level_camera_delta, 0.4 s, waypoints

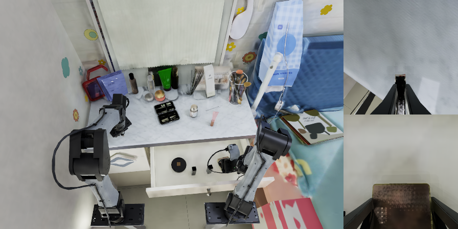R 262 1044 396, -31 82 49, 95 21 25, 65. L -273 864 491, -23 95 22, 73 2 69, 11. Camera 924, -2 83 56, 100 2 0

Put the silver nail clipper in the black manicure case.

R501496507501498500485 L502477510507501500489
